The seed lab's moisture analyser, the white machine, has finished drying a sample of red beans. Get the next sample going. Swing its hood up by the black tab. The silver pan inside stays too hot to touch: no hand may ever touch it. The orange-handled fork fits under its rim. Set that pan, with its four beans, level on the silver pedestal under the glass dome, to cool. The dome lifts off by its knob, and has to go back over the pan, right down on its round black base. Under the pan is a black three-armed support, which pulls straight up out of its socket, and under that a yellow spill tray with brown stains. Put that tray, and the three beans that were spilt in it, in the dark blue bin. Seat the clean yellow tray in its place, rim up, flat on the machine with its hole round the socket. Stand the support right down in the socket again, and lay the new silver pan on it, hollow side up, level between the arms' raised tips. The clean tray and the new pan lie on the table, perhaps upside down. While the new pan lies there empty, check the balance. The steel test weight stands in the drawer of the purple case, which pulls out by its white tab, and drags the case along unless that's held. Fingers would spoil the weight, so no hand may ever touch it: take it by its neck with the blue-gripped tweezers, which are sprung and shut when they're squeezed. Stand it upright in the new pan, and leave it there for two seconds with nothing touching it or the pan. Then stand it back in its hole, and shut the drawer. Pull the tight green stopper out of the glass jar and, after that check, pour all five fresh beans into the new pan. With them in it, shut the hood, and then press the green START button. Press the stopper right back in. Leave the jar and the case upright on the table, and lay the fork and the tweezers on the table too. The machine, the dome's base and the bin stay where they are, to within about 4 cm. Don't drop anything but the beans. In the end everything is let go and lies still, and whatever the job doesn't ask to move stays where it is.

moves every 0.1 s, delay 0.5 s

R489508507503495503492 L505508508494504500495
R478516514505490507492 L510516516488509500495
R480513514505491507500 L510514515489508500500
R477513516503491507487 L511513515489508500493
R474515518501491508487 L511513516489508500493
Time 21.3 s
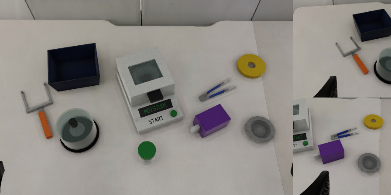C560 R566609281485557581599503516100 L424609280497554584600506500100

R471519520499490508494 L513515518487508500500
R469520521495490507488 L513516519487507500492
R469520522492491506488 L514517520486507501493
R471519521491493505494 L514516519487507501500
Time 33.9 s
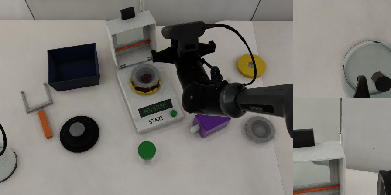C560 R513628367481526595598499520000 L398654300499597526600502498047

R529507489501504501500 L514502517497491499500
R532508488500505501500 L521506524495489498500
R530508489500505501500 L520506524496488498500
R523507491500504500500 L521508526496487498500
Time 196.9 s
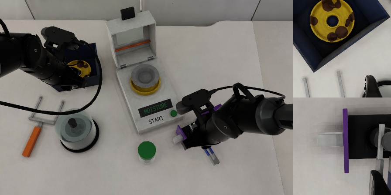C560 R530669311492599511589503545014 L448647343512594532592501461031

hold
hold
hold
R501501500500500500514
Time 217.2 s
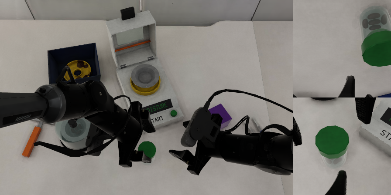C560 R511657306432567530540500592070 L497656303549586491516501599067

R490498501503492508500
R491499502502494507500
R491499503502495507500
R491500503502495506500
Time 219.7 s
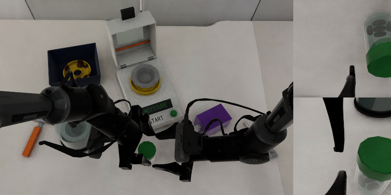C560 R499666302415552508509501600070 L497661302549586490516502599067

R494506500 L500505502
R495505500 L500503502501500500488
R495506500 L500501502501500501488
R494507500 L500501502501500501493
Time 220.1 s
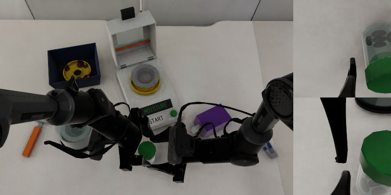C560 R495672303414551507509501600064 L497665303549587491516502599067

R493508500 L500500503
R494506500 L500500503
R496504500500500500489 L500500502
R498502500500500500489 L500500502
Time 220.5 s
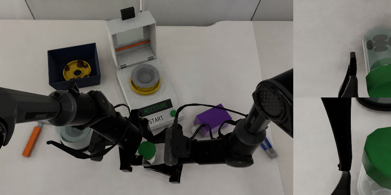C560 R494674303414551508509501600064 L497666303549587491516501599057

R499501500500500500494 L501499502
hold
hold
hold
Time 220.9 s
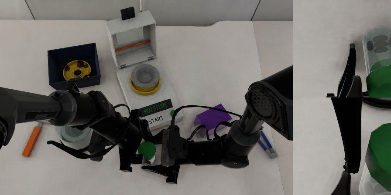C560 R493676303414551508509501600061 L497666303549587491516501599056

hold
hold
R499500499500500500460 L500500500500500499460
R499500499500500500460 L500500500500500500460
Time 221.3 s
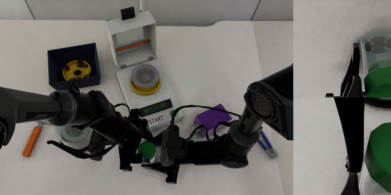C560 R492676303414551508509501600053 L497666303548587492515501599056

R500500500500500500460 L500500500500500500460
R500500499500500500460 L500500500500500500460
R500500499500500500460 L500500500500500500460
hold
hold
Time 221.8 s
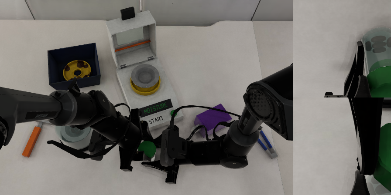C560 R492676303414551508509501600041 L497666303548587492515501599045

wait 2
L500496500
L501491501
L502487501
L503483502
L504473502
R502502500 L505465501
R501502500 L500465502500498498490
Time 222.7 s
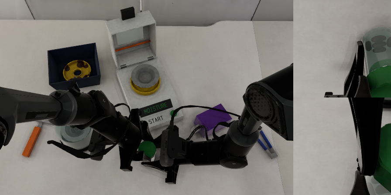C560 R492676303414551508510500600041 L497666303548587492515501599045

L493472500500497498490
L479479501499492499490
L466483503499488500490
L467489502498489500490
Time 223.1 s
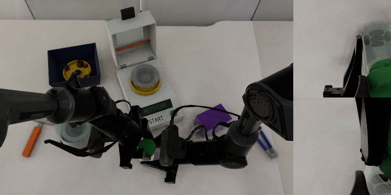C560 R492675304414550508510500600041 L497660304548587492515500599045

L465490501498489500490
L462490502498488500490
L458488502498486500490
L468491500498489500490
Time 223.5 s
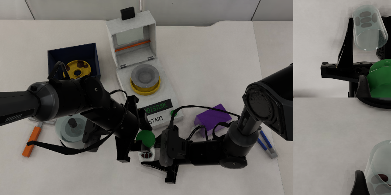C560 R492676304414551508510500600041 L493652306550587497509499600045

R501491500 L468491500498489500490
R501483500 L464490501498488500490
R500476501 L458489502498486500490
R500480500 L468492500499490500490
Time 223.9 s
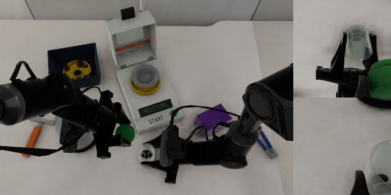C560 R492676304414551508510500600041 L481648308550587504495499600045

R499479502498502501490 L469492499499490499490
R499477503497504502490 L465491500498488499490
R498473505497505504490 L459489500498487499490
R498479503498504503490 L470492499498490500490
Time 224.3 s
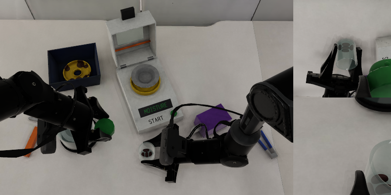C560 R492673304415551508510500600041 L471645310549587509483499599045

R496481507496507505490 L470492498499491500490
R496481512494511507490 L466491499499489500490
R496482513494511507490 L469492499498490500490
R494481518493514510490 L474494499498492500490
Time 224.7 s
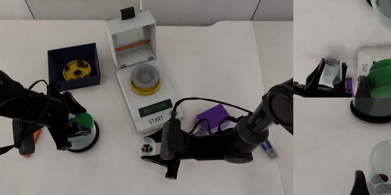C560 R492666305414551510514503599041 L458641313547586517467499594045

R492479522492516512490 L477493499499493499490
R491478525491518514490 L485493500500495499490
R491478528491519514490 L493495500
R490478530491519514490 L499496499
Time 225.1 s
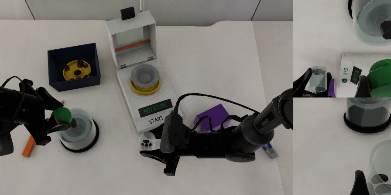C560 R492661307414548515522509597041 L446638314544587523455499589045

R490479531491519514490 L500497499
R490480531491519515490 L500497499
R490480531491520515490 L500497499
R490482531491520514490 L500498499
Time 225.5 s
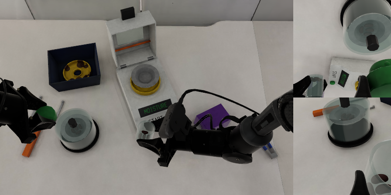C560 R490658314413542526538522590041 L441638314543587525449501586045

R491483531491520514490
R492484531491519513490
R492486531491519513490
R492487530490519512490
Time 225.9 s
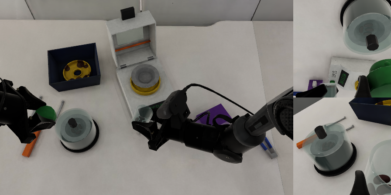C560 R488654321415536538551535579041 L441637314543587525449501586045

R492488529490519512490
R493489529490519512490
R493489530490520512490
R493489529490520512490
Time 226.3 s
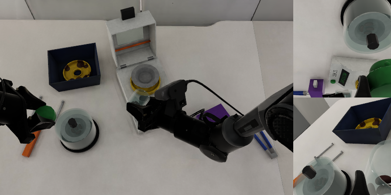C560 R485649332421529555561552560041 L441637314544586525450501586045

R493489529490519512490
R493492527490518511490
R494494524491516510490
R494495519493513508490
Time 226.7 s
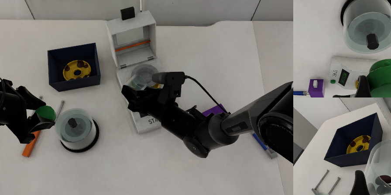C560 R483646341431527567564566540041 L441637314544586525450501586045

R495496516494511508490
R496497513495510508490
R496497512496509508490
R496497510496508508490
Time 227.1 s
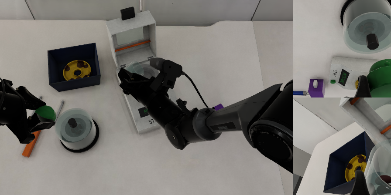C560 R481644349442528577563575520041 L441637314544586525450501586045

R496497510495509511490
R497497509493511515490
R498497507493512516490
R498497506494511516490
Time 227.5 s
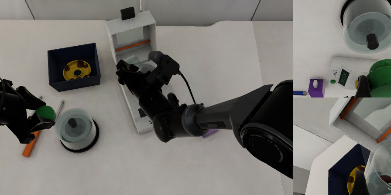C560 R480644354450529582558581507041 L441637314544586525450501586045

R498497504497507511490
R498495503500504506490
R498493503502502503490
R498492503502501502490
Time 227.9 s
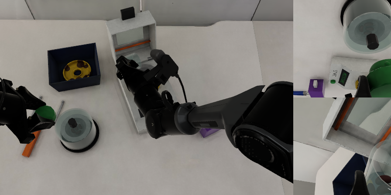C560 R480645357457529585546588493041 L441637314544586525450501586045

R498492503503501502490
R498492503503501502490
R499493502
R499495501
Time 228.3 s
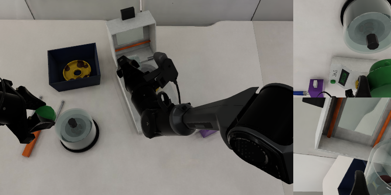C560 R480646357459530586539591486041 L441637314544586525450501586045

R500498501
hold
hold
hold
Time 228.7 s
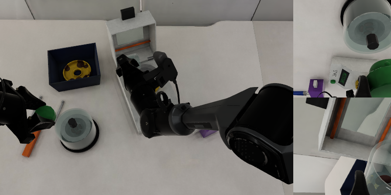C560 R480645358459528587538592488041 L441637314544587525450501586045

hold
R501500502497504506490
R501501503495508513490
R502503504494511517490
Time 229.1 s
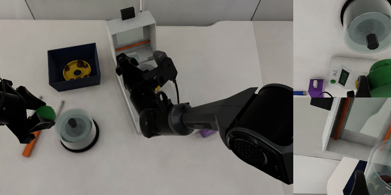C560 R480644358459527587537592488041 L441637314544587525450501586045

R502504504493512519490
R503504504493513519490
R504504504493513520490
R505505504494513520490
R505506504494513519490
R505506503495512517490
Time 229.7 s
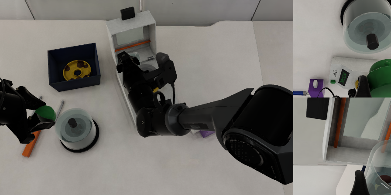C560 R480645360465526590520596480041 L441637314544587525450501586045

R504505503496510515490
R504504502496509513490
R504504502496508512490
R504503502497508512490
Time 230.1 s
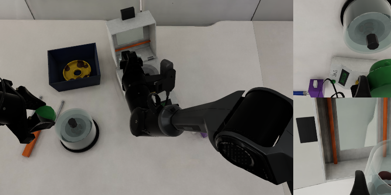C560 R481646361472525593498596474041 L441637314544587525450501586045

R504504502497508512490
R504503502497509513490
R504502501497509513490
R504501501497508513490
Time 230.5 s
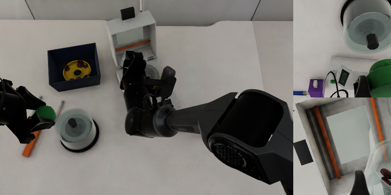C560 R483647362479525595478593471041 L441637314544587525450501586045

R504501501498508512490
R504501501498508512490
R504500501498508512490
R504500500498508513490
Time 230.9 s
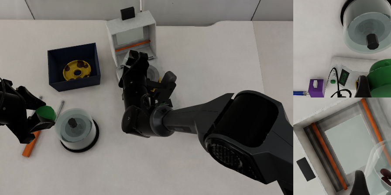C560 R485648363486525596461588472041 L441637314544587525450501586045

R504500500498508513490
R504501500498508513490
R504501500498508513490
R504501500498508513490
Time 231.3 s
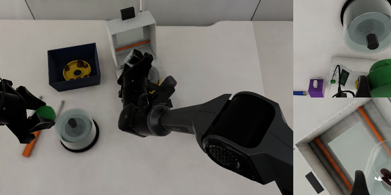C560 R486647364492525597447581475041 L441637314544587525450501586045

R504500500498508513490
R504501500499508512490
R504501500499508512490
R504501500499508513490
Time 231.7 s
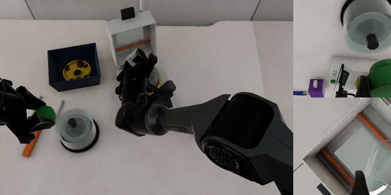C560 R488647364497525597435573479041 L441637314544587525450501586045

R504501499499508513490
R504501499499508513490
R504502499499508513490
R504502499499508513490
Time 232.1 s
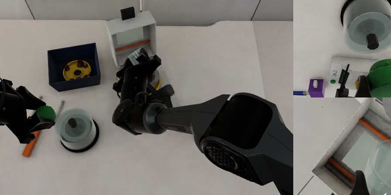C560 R490646365504526597422562487041 L441637314544587525450501586045

R504502499499508513490
R503502499499508513490
R503502499499509513490
R503502499499509513490
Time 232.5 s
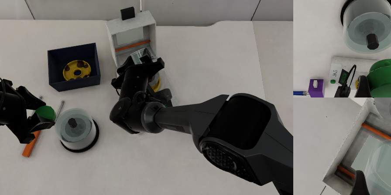C560 R491646365510527596413550495041 L441637314544587525450501586045

R504502499499508513490
R504502499499508513490
R503502499499508513490
R503501500500509513490
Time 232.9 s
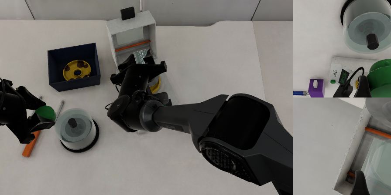C560 R493646365515529595407537504041 L441637314544587525450501586045

R504502500500508512490
R503502500500505508490
R501502500500502505490
hold
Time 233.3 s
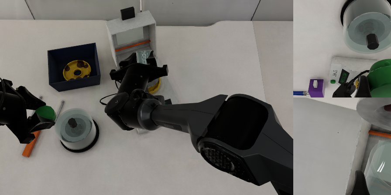C560 R494646365521531593404524513041 L441637314544587525450501586045

hold
hold
hold
R497498500499495494490
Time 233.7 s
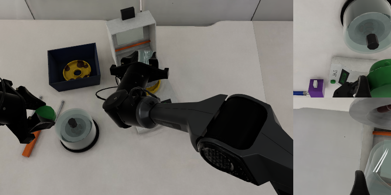C560 R495646364524533591403515520041 L441637314544587525450501586045

R495495500499491487490
R492493500499486481490
R490491500499484479490
R489491499500483479490
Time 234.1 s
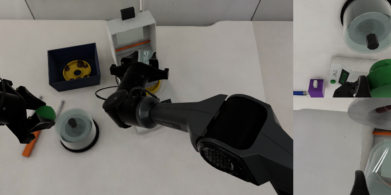C560 R495646364524533591403514521041 L441637314544587525450501586045

R488492499500483479490
R488494498500483479490
R488495498501484478490
R488496497501484478490
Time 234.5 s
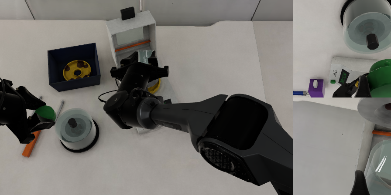C560 R495645365521531593404526513041 L441637314544587525450501586045

R488496497501484478490
R488497496501483478490
R488496497501483478490
R489496496502483478490
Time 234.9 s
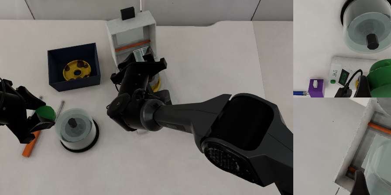C560 R492644365511527596413550496041 L441637314544587525450501586045

R490496496502484478490
R492495495503484478490
R493495495504485478490
R495494494505485478490
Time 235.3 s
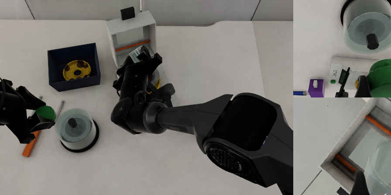C560 R489643364502525597429568484041 L441637314544587525450501586045

R496494493506485478490
R498493491506485478490
R499492489507485478490
R501493486507485478490
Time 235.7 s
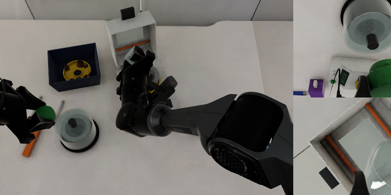C560 R486643362491523597450583476041 L441637314544587525450501586045

R502493485507486478490
R503495484507486478490
R503496484507486478490
R503498484507486478490
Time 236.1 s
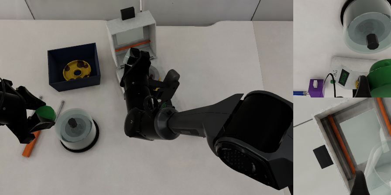C560 R485641360482521596470592475041 L441637314544587525450501586045

R503499484508486479490
R503500484508485479490
R503500483508485479490
R504500483509485479490
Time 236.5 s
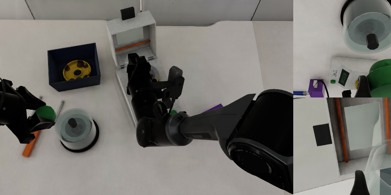C560 R485641354470521593499598478041 L441637314544587525450501586045

R504501483509485480490
R504502482510485480490
R504501482510485481490
R504501482511484481490
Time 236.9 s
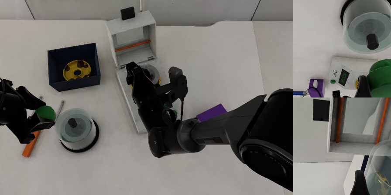C560 R486642348459523588524596486041 L441637314544587525450501586045

R504501482511484481490
R504502481511483482490
R503502481511483482490
R503503480511483483490
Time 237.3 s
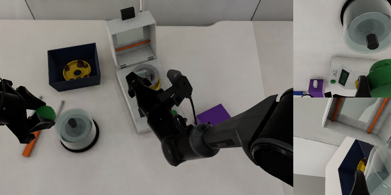C560 R486644342451526583543590497041 L441637314544587525450501586045

R503503480512483483490
R504504479512483484490
R504504479512482484490
R504504479512482485490
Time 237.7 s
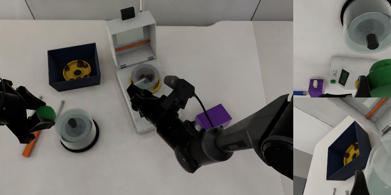C560 R487646336442530575559580514041 L441637314544587525450501586045

R504505479512481485490
R504506478512481486490
R504507478513481487490
R504507477513480488490
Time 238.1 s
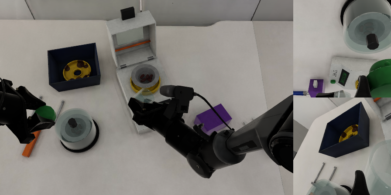C560 R488649328433535565568564536041 L441637314544587525450501586045

R504508478513480488490
R504511477512480488490
R504513477512479488490
R504515477512479489490 L513505495500506500490
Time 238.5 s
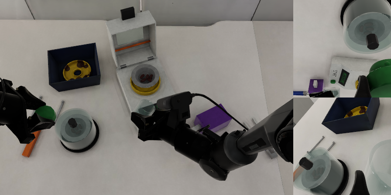C560 R489652321426540554567548556042 L441637314544587525450501586045

R504517477512479490490 L526511489500513500490
R503513483508485493490 L523511490500511500490
R502514486507486495490 L526514487499512500490
R502516486507485495490 L531517486499514500490
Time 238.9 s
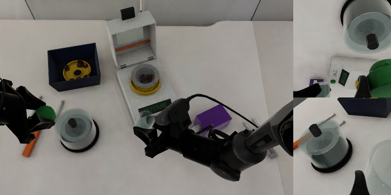C560 R490655315421543544559534573042 L441637314544587525450501587045

R502515488507486495490 L529517487499513500490
R501515489508485496490 L530518486499513500490
R501518490508484496490 L533519485499515500490
R501516491507487497490 L529517486498513499490
